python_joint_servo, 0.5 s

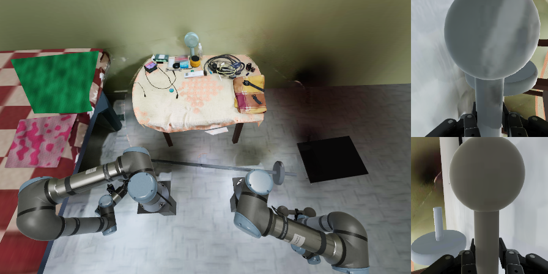R joints -203 -187 -85 -32 151 -37, -67 -674 40, 91 -9 -40, -40 5 -92, 33. L joints 20 -176 -109 -48 53 68, 217 516 113, 81 -47 -35, 35 -10 93, 33. Camera -199 -15 1469, 48 -2 -88, -5 -100 -1
right.servo_j([-3.542, -3.262, -1.488, -0.553, 2.636, -0.647])
right.gripper.move(0.033)
left.servo_j([0.353, -3.079, -1.904, -0.844, 0.929, 1.190])
left.gripper.move(0.033)

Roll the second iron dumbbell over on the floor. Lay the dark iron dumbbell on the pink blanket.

right.servo_j([-3.532, -3.216, -1.548, -0.543, 2.677, -0.651])
right.gripper.move(0.000)
left.servo_j([0.354, -3.072, -1.909, -0.855, 0.924, 1.197])
left.gripper.move(0.000)
